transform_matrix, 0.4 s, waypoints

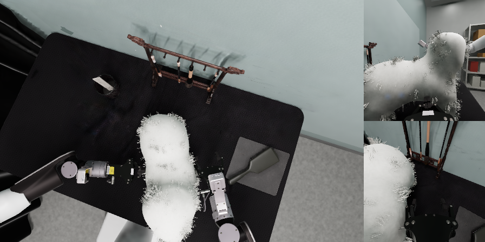R 525 -150 178, 71 46 -53, 56 -83 3, 65. L 399 46 166, 30 -95 5, -95 -30 2, 0. Camera 570 -37 972, 6 2 -100, 35 -94 0
right matrix: 0.423 0.557 0.715 0.525 0.317 -0.830 0.459 -0.150 0.849 0.032 -0.528 0.178; gripper: 0.065
left matrix: 0.001 -0.955 0.297 0.399 0.050 -0.297 -0.954 0.046 0.999 0.016 0.048 0.166; gripper: 0.000

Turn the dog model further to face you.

right matrix: 0.495 0.314 0.810 0.486 0.172 -0.949 0.263 -0.159 0.852 0.010 -0.524 0.178; gripper: 0.067
left matrix: -0.011 -0.983 0.182 0.442 0.060 -0.182 -0.981 0.046 0.998 0.000 0.061 0.176
